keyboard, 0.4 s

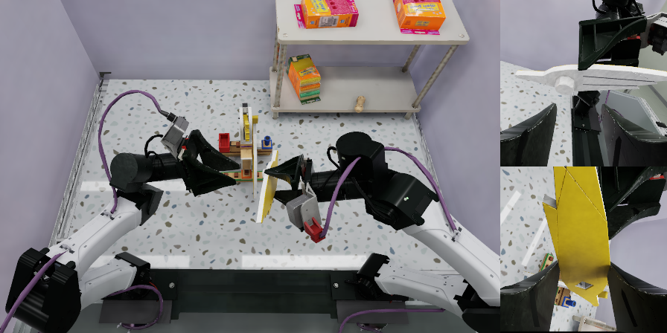R 48 625 315, -94 33 4, -26 -80 54, 50. L -36 625 339, 97 -24 0, -10 -39 -92, 50. Camera 961, 0 87 49, 100 -1 0

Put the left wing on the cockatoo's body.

R> a9 r1 s2 j1 x41 L> x1
